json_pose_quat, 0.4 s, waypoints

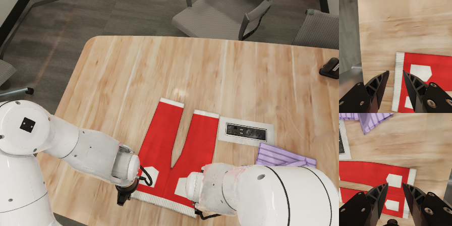R 281 -114 141, 17 0 -98, -98 0 -17, 35. L 235 125 93, -9 -1 -100, 100 0 -9, 32. Camera 90 -53 1054, 45 10 -89, 21 -98 0
{"right": {"position": [0.281, -0.114, 0.141], "rotation": [0.063, -0.704, 0.705, -0.061], "gripper": 0.035}, "left": {"position": [0.235, 0.125, 0.093], "rotation": [0.029, -0.705, -0.707, 0.034], "gripper": 0.032}}

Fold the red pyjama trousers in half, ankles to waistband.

{"right": {"position": [0.360, -0.102, 0.166], "rotation": [0.131, -0.711, 0.691, -0.007], "gripper": 0.034}, "left": {"position": [0.241, 0.125, 0.100], "rotation": [0.030, -0.705, -0.708, 0.032], "gripper": 0.034}}
